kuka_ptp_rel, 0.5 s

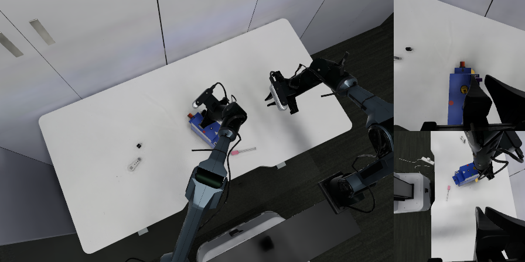R joints -2 100 -66 34 56 -110, 352 -210 267, 12 45 -88, 99 -2 12, 16. L joints -48 153 -127 35 62 -86, 450 -23 125, 46 20 -87, 40 -92 0, 25. Camera 132 192 1229, 23 -13 -96, -43 -90 2

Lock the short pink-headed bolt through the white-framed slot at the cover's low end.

R: PTP_REL {A1 0.42, A2 0.31, A3 0.08, A4 -0.36, A5 -0.39, A6 0.69}
R: GRIP(51.9)
L: PTP_REL {A1 -1.41, A2 -5.25, A3 2.60, A4 -1.03, A5 2.99, A6 0.18}
L: GRIP(24.7)
